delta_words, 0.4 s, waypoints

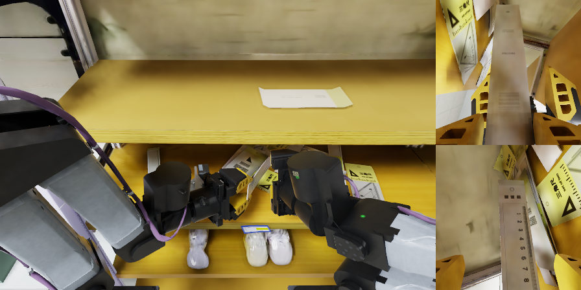R 125 417 389, -20 39 90, 5 92 -39, 66. L 55 418 349, 85 17 50, 2 -96 29, 34. Camera 526, -1 65 76, 100 1 0

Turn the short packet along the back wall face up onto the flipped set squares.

R open 1 L right 11 up 13 near 2 tipnear 6 cw 1 tipright 7 close 6
